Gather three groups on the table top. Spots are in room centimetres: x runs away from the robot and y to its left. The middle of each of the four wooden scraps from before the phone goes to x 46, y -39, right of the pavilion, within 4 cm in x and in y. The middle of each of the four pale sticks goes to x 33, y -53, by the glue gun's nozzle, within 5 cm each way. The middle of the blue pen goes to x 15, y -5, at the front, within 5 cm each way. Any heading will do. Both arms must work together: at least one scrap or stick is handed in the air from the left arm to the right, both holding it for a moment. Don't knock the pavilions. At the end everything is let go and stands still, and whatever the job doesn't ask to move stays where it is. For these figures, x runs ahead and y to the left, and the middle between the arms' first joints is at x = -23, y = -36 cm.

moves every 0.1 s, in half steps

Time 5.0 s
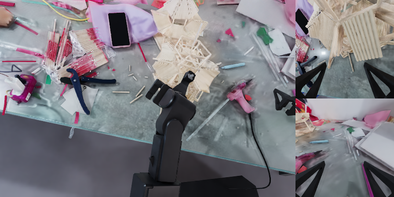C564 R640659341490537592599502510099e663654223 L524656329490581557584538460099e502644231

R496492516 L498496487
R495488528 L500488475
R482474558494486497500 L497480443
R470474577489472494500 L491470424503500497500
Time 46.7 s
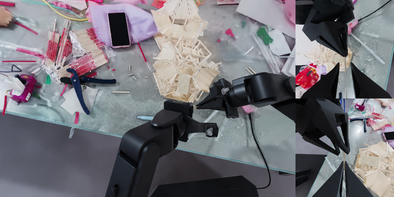C564 R545634310428570501489487599003e654625296 L538632308556555562507571430033e477624217

R579504516501510499498 L445500496493492501508
R608508524500518500498 L426512501487488504500
R625516530497528500498 L408536528479480504500
R626526531493536499498 L397554548469472503500
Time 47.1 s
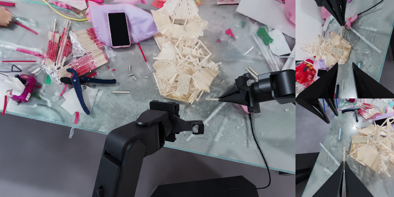C564 R566636318431571512505488599003e670626291 L527635309552561559512564424037e473620216

R623524537494538500498 L393554560469474503500
R622522544496540499498 L393546563470480502500
R619524553496542499498 L387546558467482502500
R615526557496540499498 L386544556467486502500e467436565
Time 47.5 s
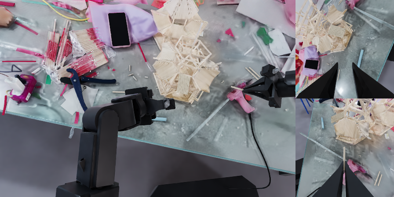C564 R587641328436572527531492595003e685628282 L512642318546572552518550415037e471616224

R611530564496540499498 L385540555468490505500e465424575
R612534571494542497498 L376540552466494509500
R615542577491544497498 L383534553466494503500
R617546578490544499498e525504469 L393532552467494502500
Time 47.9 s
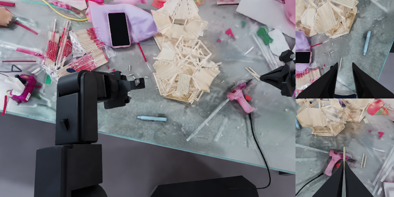C564 R609645345447572544560495580003e693627275 L491648329545583533516529406037e466600243

R617550578490544499498e517506474 L403530545472496503500e500398603
R615552580490544499498 L414530533472496503500e512400602
R586570570491534497498 L421538521475496509500
R560586564494526497498 L441540520480494506500
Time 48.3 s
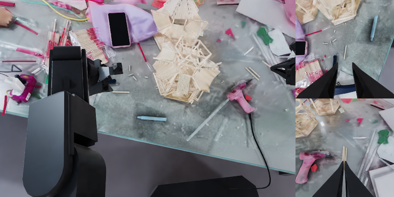C564 R625652359457573553577498564003e695627273 L477651336545587522515517403037e468583260

R522588541493514499498 L475550517483498506500
R495578526493504499498 L487550516486496503500
R487556513 L494544511492496503500
R499546507 L500544508494496506500
